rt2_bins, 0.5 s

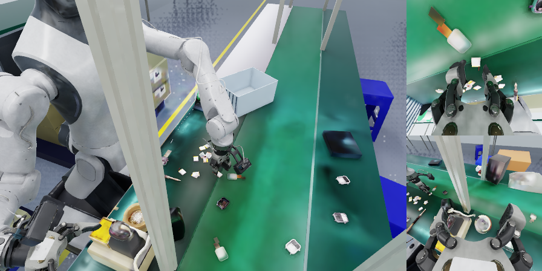R 357 -440 290, 89 37 -27, 38 -92 -2, 121. L 469 82 31, 1 0 -100, -39 -92 0, 35. Camera 639 -533 803, -27 69 -67, 93 37 0

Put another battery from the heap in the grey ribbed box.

0 128 128 128 128 128 128 0 128 126 115 128 128 128 189
